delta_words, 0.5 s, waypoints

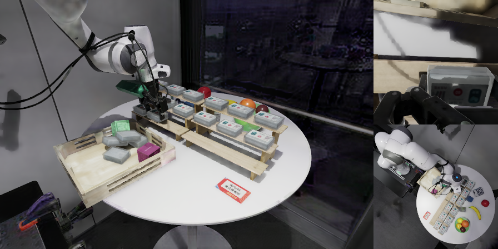R -134 389 773, 8 99 10, -75 0 66, 76. Camera 453, -1 49 87, 100 1 0

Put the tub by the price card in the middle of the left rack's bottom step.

R left 1 up 1 near 1 open 8
